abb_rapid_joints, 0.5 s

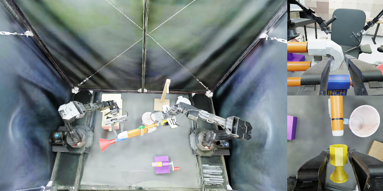R joints -22 -15 16 15 72 -42, 78 -136 240, -12 34 -93, 95 31 -1, 27. L joints 39 12 33 -76 107 132, -3 147 220, -96 -28 4, -28 96 10, 25. Camera -228 11 1225, 45 -1 -89, 2 -100 3
T_ROB_R: MoveAbsJ [-21.9,-14.7,16.2,14.8,71.8,-41.7], vmax, fine, tool0;
T_ROB_R: g_MoveTo 26.9;
T_ROB_L: MoveAbsJ [39.2,12.1,32.6,-75.6,106.6,131.6], vmax, fine, tool0;
T_ROB_L: g_MoveTo 24.7;

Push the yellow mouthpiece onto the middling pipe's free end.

T_ROB_R: MoveAbsJ [-21.4,-14.7,15.8,15.0,71.2,-41.3], vmax, fine, tool0;
T_ROB_R: g_MoveTo 0.0;
T_ROB_L: g_MoveTo 0.0;
